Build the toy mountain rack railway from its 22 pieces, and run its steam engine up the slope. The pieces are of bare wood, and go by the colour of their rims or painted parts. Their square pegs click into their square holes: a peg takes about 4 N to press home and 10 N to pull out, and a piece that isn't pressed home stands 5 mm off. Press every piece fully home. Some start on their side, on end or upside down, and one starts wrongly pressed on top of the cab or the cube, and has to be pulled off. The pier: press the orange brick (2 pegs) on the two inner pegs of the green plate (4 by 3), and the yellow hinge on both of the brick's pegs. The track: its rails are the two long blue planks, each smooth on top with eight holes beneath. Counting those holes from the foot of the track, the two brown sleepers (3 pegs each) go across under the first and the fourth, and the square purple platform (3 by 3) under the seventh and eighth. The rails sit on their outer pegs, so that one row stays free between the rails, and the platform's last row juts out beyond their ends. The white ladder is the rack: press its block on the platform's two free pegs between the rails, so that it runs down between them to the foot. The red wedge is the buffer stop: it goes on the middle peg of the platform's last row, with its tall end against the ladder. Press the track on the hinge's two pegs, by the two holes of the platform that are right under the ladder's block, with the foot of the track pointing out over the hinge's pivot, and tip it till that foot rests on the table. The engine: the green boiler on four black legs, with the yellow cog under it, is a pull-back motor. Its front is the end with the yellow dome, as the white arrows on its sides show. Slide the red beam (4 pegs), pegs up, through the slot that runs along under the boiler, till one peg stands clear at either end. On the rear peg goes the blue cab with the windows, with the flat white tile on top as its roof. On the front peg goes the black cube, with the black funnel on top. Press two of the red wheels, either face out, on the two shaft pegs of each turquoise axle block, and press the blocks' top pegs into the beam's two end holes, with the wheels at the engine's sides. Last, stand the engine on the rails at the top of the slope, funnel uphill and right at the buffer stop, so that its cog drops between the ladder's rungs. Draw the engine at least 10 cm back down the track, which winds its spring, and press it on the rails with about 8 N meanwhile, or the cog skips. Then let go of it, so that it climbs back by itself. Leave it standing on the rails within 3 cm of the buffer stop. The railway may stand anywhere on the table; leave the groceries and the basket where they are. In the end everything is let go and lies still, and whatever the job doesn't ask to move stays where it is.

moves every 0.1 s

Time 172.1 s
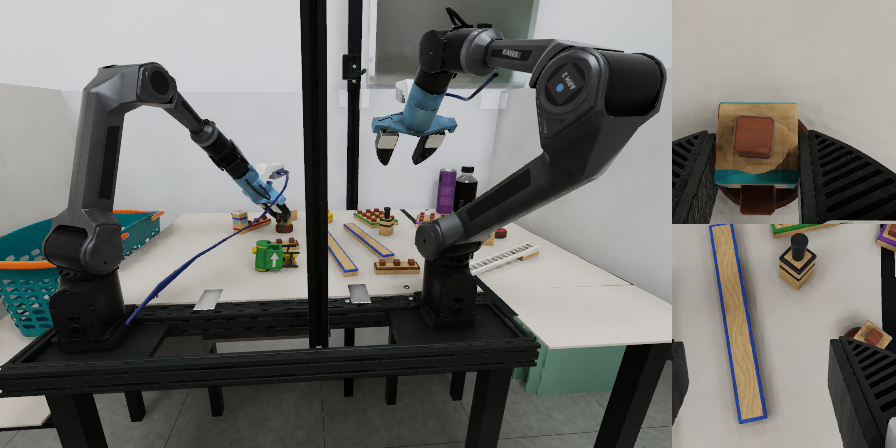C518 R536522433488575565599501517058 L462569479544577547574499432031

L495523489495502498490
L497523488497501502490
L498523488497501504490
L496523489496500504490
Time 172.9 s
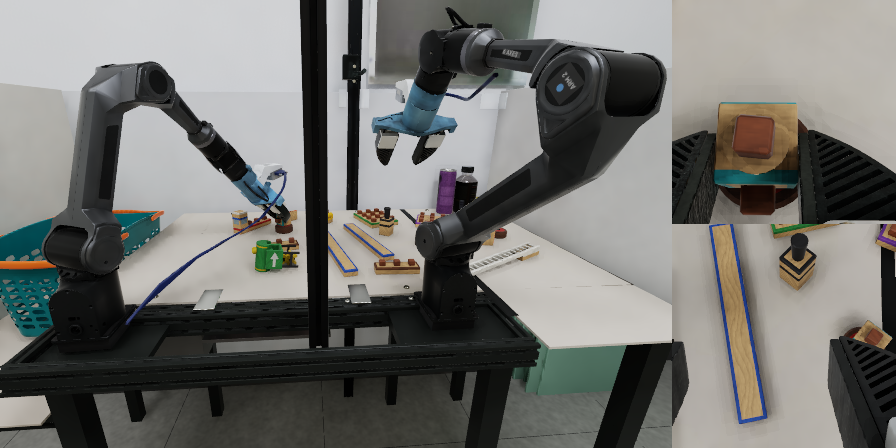C518 R536522433488575565599501517058 L462570478545575548573500432031

L501498501
hold
hold
hold
hold
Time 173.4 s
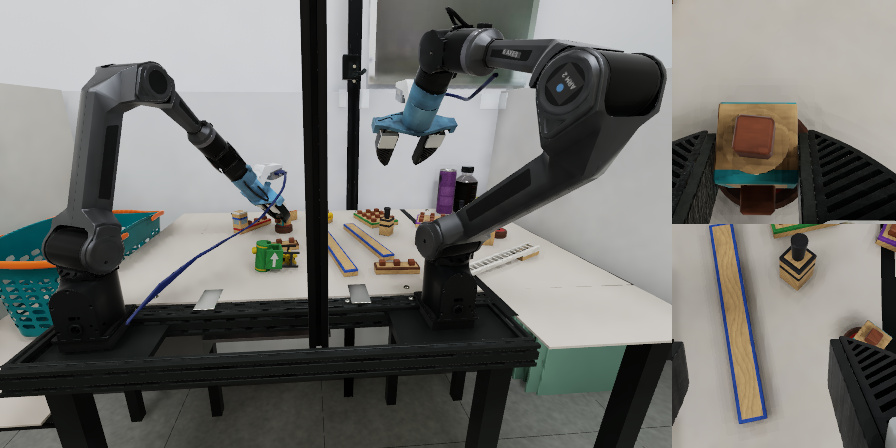C518 R536522433488575565599501517058 L462569478545576548574500432031

hold
hold
hold
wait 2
L500501499500500500529
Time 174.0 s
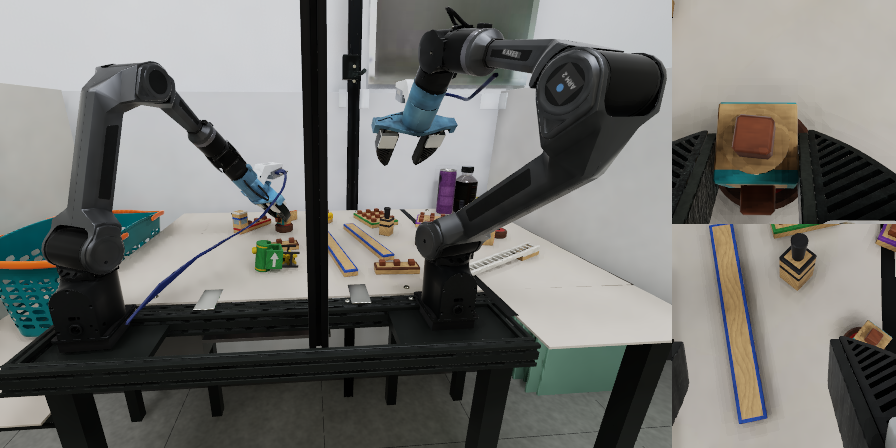C518 R536522433488575565599501517058 L462569479545575548573500432031

L500501499500500500529
L500501500500500500525
L500501500500500500507
hold
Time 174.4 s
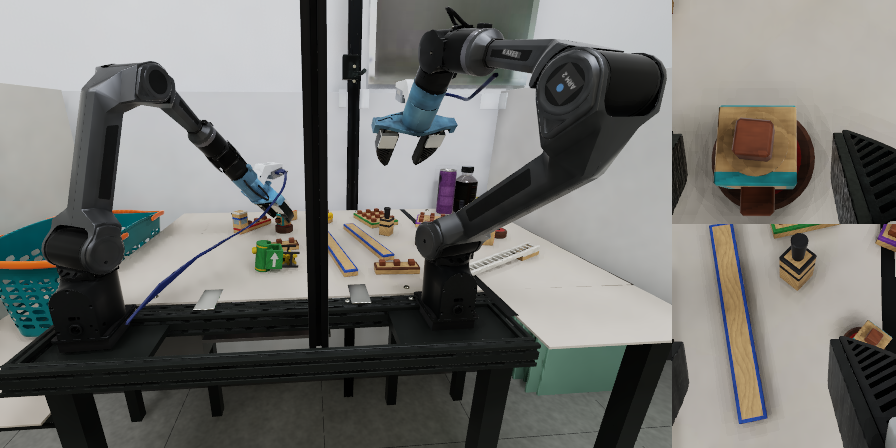C518 R536522433488575565599501517058 L462569479545575548573500432059

hold
hold
hold
hold
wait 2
